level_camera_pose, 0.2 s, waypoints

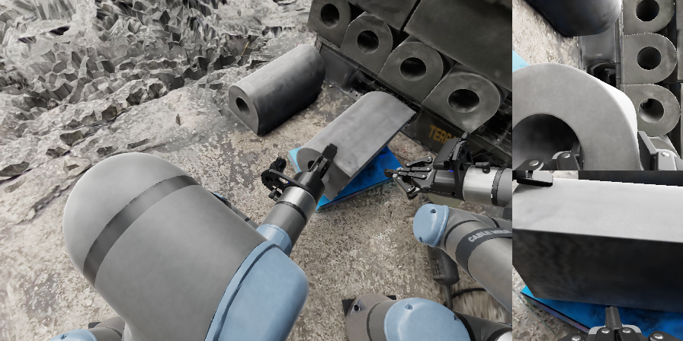R 367 609 311, -55 69 47, 65 0 76, 1. L 204 584 347, 53 24 81, 18 -97 17, 51. Camera 755, 4 89 46, 100 -4 0
R592652328445569547565500576001 L551646337553524581518403517051

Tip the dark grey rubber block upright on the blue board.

R592652328445569547565500576002 L550644336553525581519403518012
